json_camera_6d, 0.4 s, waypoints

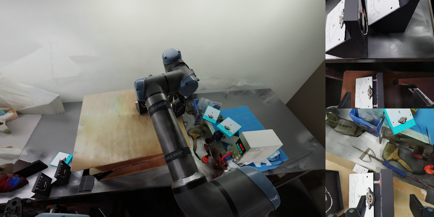R 96 -37 834, 20 54 82, 58 61 -54, 65. L -629 526 773, -5 30 95, 99 -7 8, 88. Camera 1002, 0 -67 -74
{"right": {"position": [0.096, -0.037, 0.834], "rotation": [0.786, -0.587, 0.191, 0.584, 0.605, -0.541], "gripper": 0.065}, "left": {"position": [-0.629, 0.526, 0.773], "rotation": [-0.087, -0.951, 0.295, 0.995, -0.067, 0.077], "gripper": 0.088}}

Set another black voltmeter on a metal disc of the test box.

{"right": {"position": [0.097, -0.034, 0.836], "rotation": [0.788, -0.585, 0.191, 0.583, 0.611, -0.536], "gripper": 0.007}, "left": {"position": [-0.629, 0.526, 0.773], "rotation": [-0.087, -0.951, 0.295, 0.995, -0.067, 0.078], "gripper": 0.088}}
